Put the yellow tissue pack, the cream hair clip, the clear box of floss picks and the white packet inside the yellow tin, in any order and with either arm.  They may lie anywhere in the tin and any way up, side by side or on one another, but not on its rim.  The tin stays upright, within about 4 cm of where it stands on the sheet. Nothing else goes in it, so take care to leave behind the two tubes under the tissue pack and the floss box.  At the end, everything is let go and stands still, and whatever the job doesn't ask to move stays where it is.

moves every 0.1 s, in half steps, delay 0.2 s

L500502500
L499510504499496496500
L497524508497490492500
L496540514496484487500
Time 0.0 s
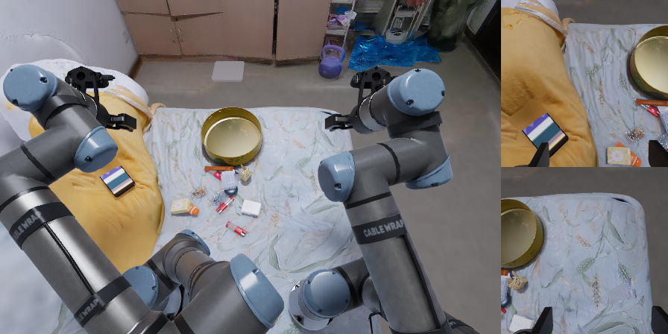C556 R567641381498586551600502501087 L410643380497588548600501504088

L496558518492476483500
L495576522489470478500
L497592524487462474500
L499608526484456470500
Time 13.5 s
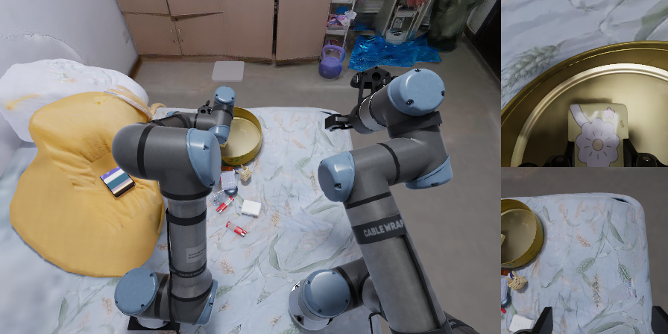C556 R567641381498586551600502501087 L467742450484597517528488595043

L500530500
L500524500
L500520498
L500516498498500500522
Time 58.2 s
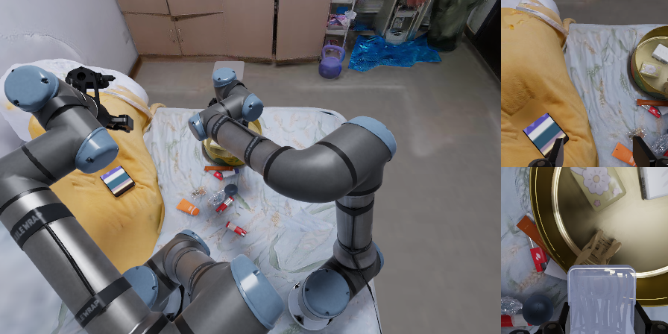C556 R488718427508600496571497571056 L410643380497588548600501505065

R518504545508456501490
R518506545508458501490
R520506545508458503490
R520508547508458503490
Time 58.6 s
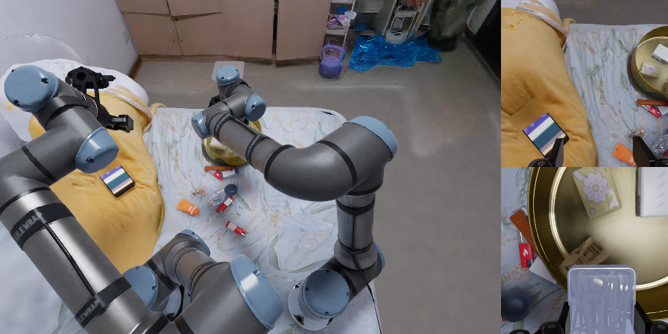C556 R490717432508600501557495582056 L410643380497588548600501505065

R517506539506466503490
R515512536506468501490
R515516536506470501490
R515518538506470501490
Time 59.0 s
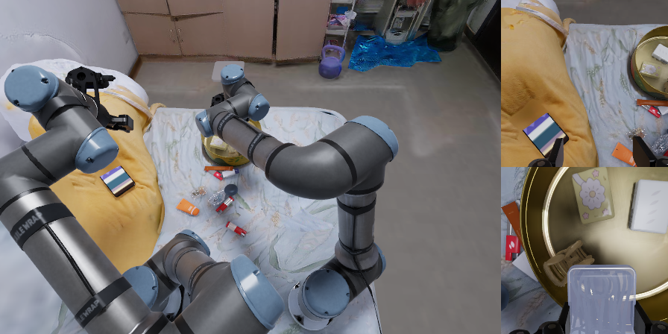C556 R492718437506600505543493590056 L410643380497588548600501505065

R517520537506470501490
R516526534504472501490
R516532534504474501490
R514536532504476501490
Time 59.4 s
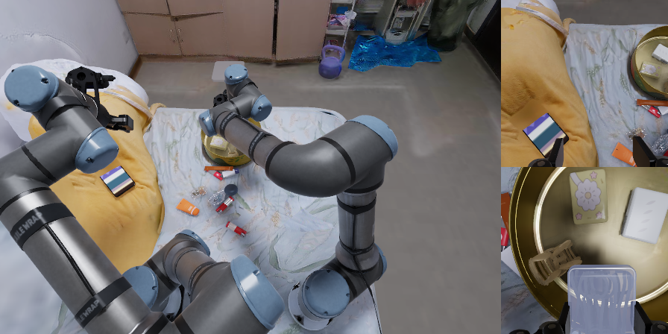C556 R494720442504600508530491595056 L410643380497588548600501505065

R514540532504476501490
R511532524502482500490
R509536521502486500490
R510538519500490500490
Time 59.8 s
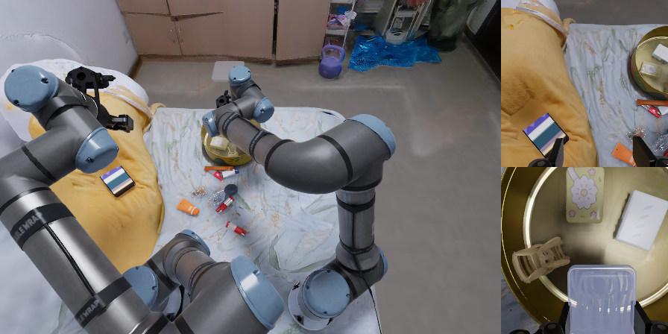C556 R496723446503599510522489597056 L410643380497588548600501505065

R508544519500492500490
R508546519500494500490
R506540515
R506540513
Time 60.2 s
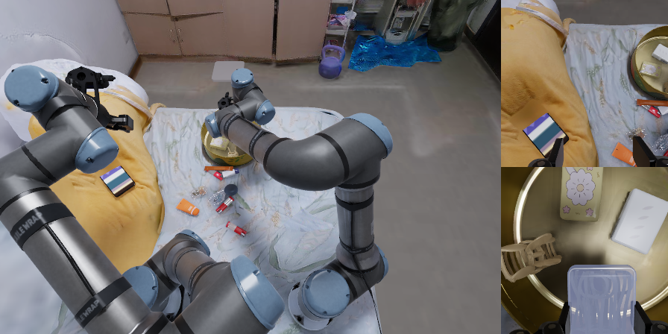C556 R497727448503599511518489598056 L410643380497588548600501505065

R505542511
R505546511
R505550511
R503542508
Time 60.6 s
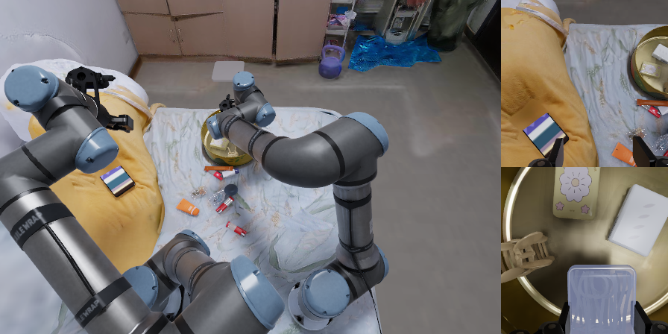C556 R497731450503599511517488598056 L410643380497588548600501505065

R503544508
R503546506
R503548506
R503552506
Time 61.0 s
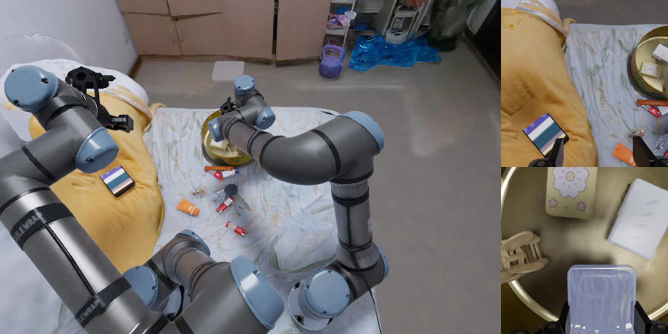C556 R498736451503599511517488598056 L410643380497588548600501505065

R501542504
R501540504
R500538502
R500534502
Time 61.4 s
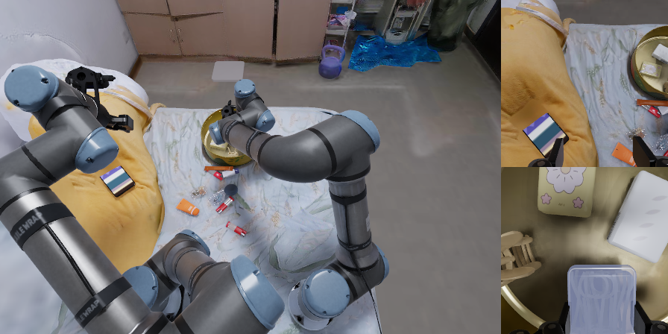C556 R498741452503599511517488598056 L410643380497588548600501505065

R500532502
R500528500
R500524500
R500520500500500500514
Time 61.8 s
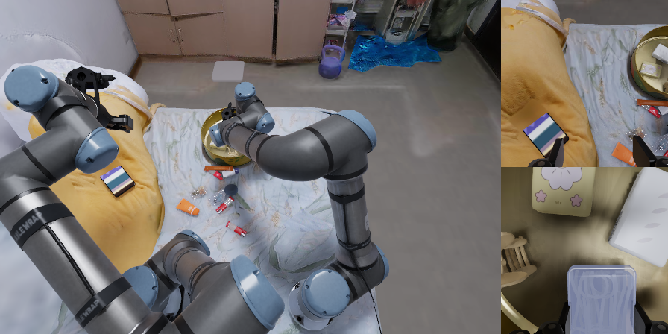C556 R498744453503599511517488598056 L410643380497588548600501505065

R500516498500500500514
R500512498500500500514
R500510498500500500514
R501496496498500500510
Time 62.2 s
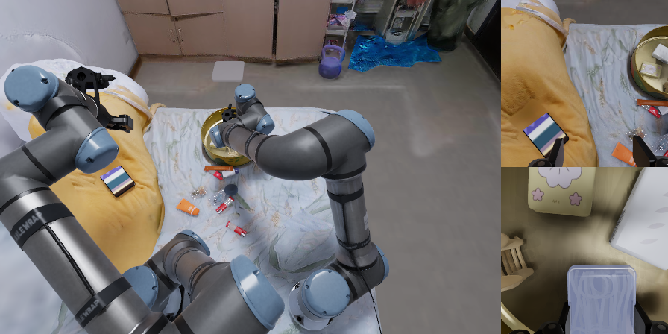C556 R498746453503599511517488598061 L410643380497588548600501505065

R501482496
R499470494
R499458496
R499454494
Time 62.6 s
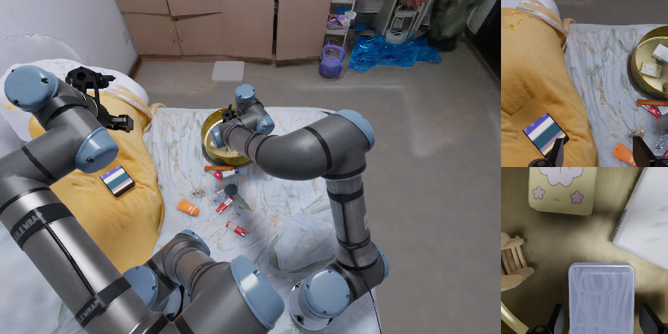C556 R498745453503599511517489598070 L410643380497588548600501505065

R497452494
R497452494
R497452494
R497460494
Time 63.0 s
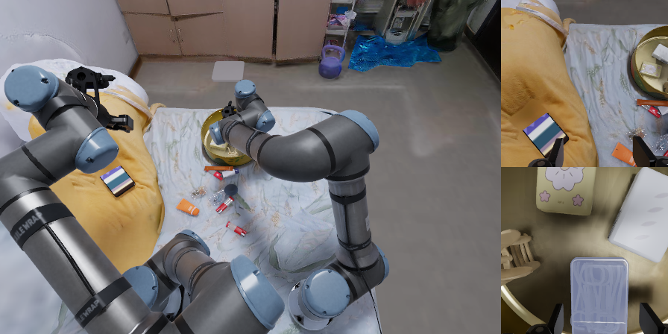C556 R499740452503599511517489598070 L410643380497588548600501505065

R497466496
R497472496
R496480497
R496488497
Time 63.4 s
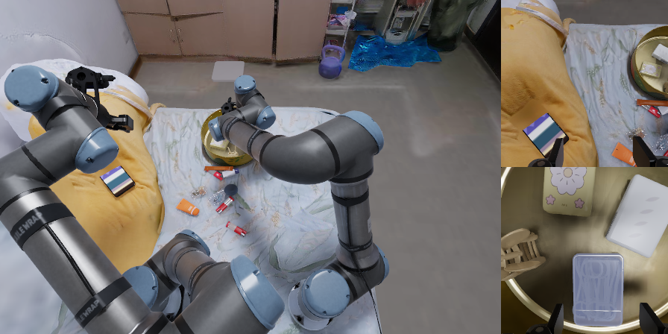C556 R498735452503599511517489598070 L410643380497588548600501505065

R496492497
R496496497
R496498497
hold
